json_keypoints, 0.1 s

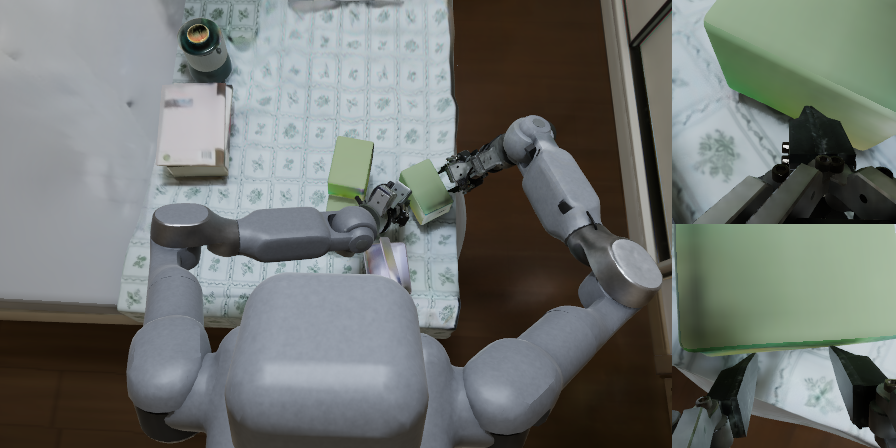R 534 -258 93, 3 41 -91, 84 49 25, 50. L 477 -166 85, 50 -48 -72, -61 -79 10, 0. Camera 19 -7 1353, 29 2 -96, 5 -100 0
{"right": {"points": [530.4, -306.6, 203.1, 505.1, -275.1, 84.9, 563.4, -240.8, 102.1]}, "left": {"points": [417.0, -108.9, 171.0, 471.2, -174.2, 85.6, 483.3, -158.4, 83.5]}}

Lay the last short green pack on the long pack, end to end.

{"right": {"points": [520.2, -292.9, 220.6, 496.2, -259.9, 102.5, 555.0, -226.7, 120.4]}, "left": {"points": [416.4, -102.0, 194.3, 469.9, -170.1, 110.5, 482.4, -154.7, 108.4]}}
